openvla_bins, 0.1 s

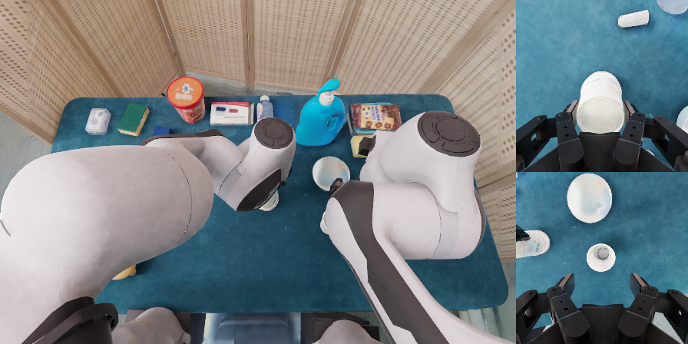R 220 71 626, 0 36 93, 97 23 -9, 72. L 27 51 784, 0 37 93, 81 -55 22, 56. Camera 849, 0 -37 -93

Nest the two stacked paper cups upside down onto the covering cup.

128 128 128 128 128 128 215 128 128 129 128 128 128 172
